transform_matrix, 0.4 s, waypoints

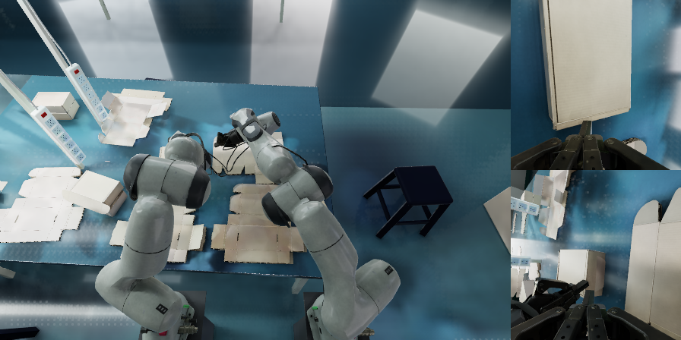R 717 180 132, 10 77 -63, 15 -64 -76, 0. L 697 294 68, 49 4 -87, 87 7 49, 0. Camera -138 -7 1170, 56 0 -83, 1 -100 1
right matrix: 0.983 0.150 0.103 0.717 0.016 -0.635 0.772 0.180 0.182 -0.758 -0.627 0.132; gripper: 0.000
left matrix: -0.080 0.867 0.493 0.697 0.997 0.067 0.045 0.294 0.006 0.495 -0.869 0.068; gripper: 0.000

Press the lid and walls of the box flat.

right matrix: 0.984 0.146 0.101 0.718 0.016 -0.637 0.770 0.180 0.177 -0.757 -0.629 0.132
left matrix: -0.075 0.865 0.495 0.696 0.997 0.067 0.035 0.292 -0.002 0.496 -0.868 0.072
